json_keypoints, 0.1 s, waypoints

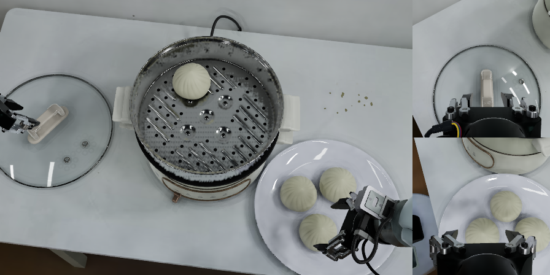R 380 -245 84, 14 38 -91, 93 -36 0, 89. L 543 389 111, 34 -24 -91, -57 -82 0, 54. Camera 112 -37 1138, 38 4 -92, 11 -99 0
{"right": {"points": [362.7, -290.2, 193.7, 329.0, -224.8, 84.3, 431.0, -264.4, 83.9]}, "left": {"points": [502.1, 417.6, 219.6, 521.9, 358.5, 110.6, 564.6, 419.3, 110.7]}}

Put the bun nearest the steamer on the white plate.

{"right": {"points": [389.0, -254.8, 304.4, 361.9, -184.8, 195.8, 460.5, -233.3, 195.6]}, "left": {"points": [501.8, 417.4, 219.7, 521.6, 357.4, 110.8, 565.3, 419.8, 111.1]}}
